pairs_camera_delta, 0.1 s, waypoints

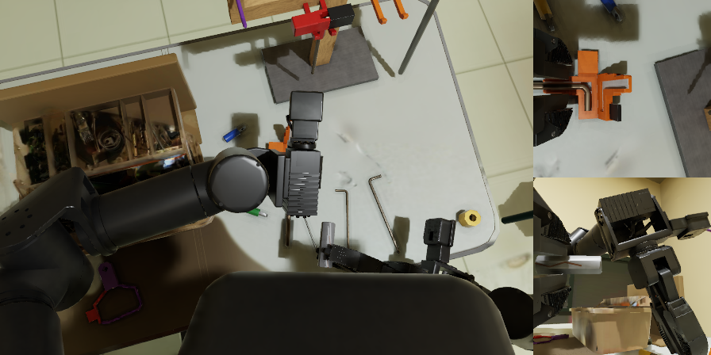R 99 121 647, -91 -38 -15, -23 17 96, 21. L 51 -32 799, 0 -15 99, 100 6 1, 18. Camera 780, 0 -23 -97

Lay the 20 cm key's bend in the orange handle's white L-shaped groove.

R: position x=+0 y=+0 z=+0 rotation rx=+0.2 ry=+0.4 rz=-0.3 grip=-21 | L: position x=-8 y=-2 z=-25 rotation rx=+0.1 ry=+0.3 rz=-0.3 grip=+1
